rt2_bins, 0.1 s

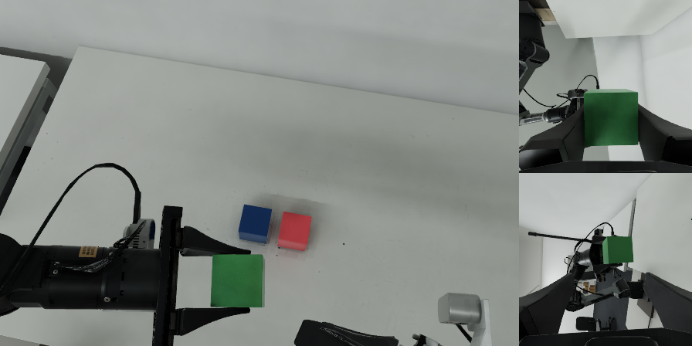R 162 -68 346, 28 93 -22, 10 -26 -96, 88. L 202 24 308, 21 -93 -29, 98 18 11, 48. Camera 135 -16 750, 40 8 -91, 20 -98 0

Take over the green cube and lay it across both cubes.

0 128 128 128 130 131 128 0 128 127 130 124 133 130 241
